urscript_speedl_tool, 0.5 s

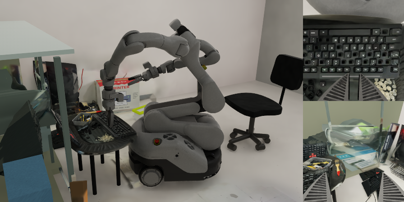R -173 624 2148, -93 36 -4, -5 -2 100, 119. L -269 782 1705, -1 100 0, 50 0 -86, 20. Base. Camera 837, 0 34 94, 100 0 0

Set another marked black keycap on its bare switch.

speedl(in_tool([0.000, 0.000, 0.000, 0.00, 0.00, 0.00]), a=5) # right
rq_move(3) # right
speedl(in_tool([-0.171, -0.145, 0.018, -0.02, 0.01, 0.11]), a=5) # left
rq_move(209) # left
set_base([0.000, 0.000, 0.000])
